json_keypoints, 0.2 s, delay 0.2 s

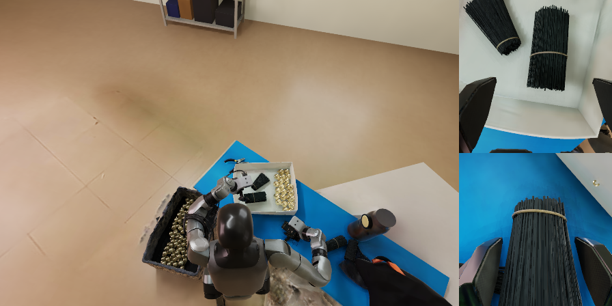R 154 -271 13, 42 50 -76, 76 -65 0, 58. L 309 -58 119, 10 -59 -80, -98 -18 1, 81. Camera -157 37 1233, 53 -2 -85, -3 -100 0
{"right": {"points": [103.3, -331.1, 103.3, 124.3, -245.8, 12.7, 183.6, -296.5, 12.3]}, "left": {"points": [297.0, 12.8, 214.9, 259.7, -67.2, 119.3, 358.6, -48.8, 118.3]}}

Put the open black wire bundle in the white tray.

{"right": {"points": [103.5, -331.3, 103.2, 144.9, -263.3, 12.4, 164.6, -280.2, 12.4]}, "left": {"points": [307.0, 89.4, 213.7, 287.1, -13.3, 136.0, 382.2, 22.7, 130.7]}}
